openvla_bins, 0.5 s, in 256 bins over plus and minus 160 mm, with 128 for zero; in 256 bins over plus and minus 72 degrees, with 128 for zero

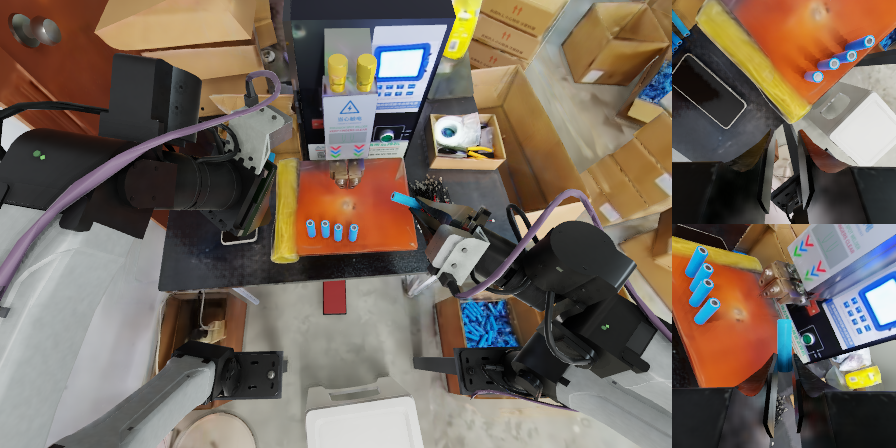R 125 -25 464, -78 -51 36, 36 -84 -41, 13. L -113 -19 456, 43 -4 90, 76 56 -34, 22. Camera 642, 1 -40 -92

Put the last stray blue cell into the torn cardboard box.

82 143 110 135 126 112 0 182 124 103 126 164 156 60
